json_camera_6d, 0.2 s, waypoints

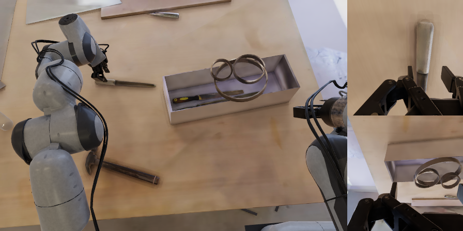R 398 -19 811, -1 -9 100, -100 7 0, 88. L -306 -180 1269, 17 44 88, 12 -90 43, 47. Camera 1132, -1 -43 -90
{"right": {"position": [0.398, -0.019, 0.811], "rotation": [0.072, 0.993, 0.090, -0.997, 0.073, -0.004], "gripper": 0.088}, "left": {"position": [-0.306, -0.180, 1.269], "rotation": [-0.979, -0.035, 0.202, 0.121, -0.895, 0.429], "gripper": 0.047}}

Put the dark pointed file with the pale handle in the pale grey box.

{"right": {"position": [0.398, -0.019, 0.811], "rotation": [0.072, 0.993, 0.090, -0.997, 0.073, -0.004], "gripper": 0.088}, "left": {"position": [-0.306, -0.160, 1.311], "rotation": [-0.980, -0.040, 0.197, 0.123, -0.894, 0.431], "gripper": 0.047}}
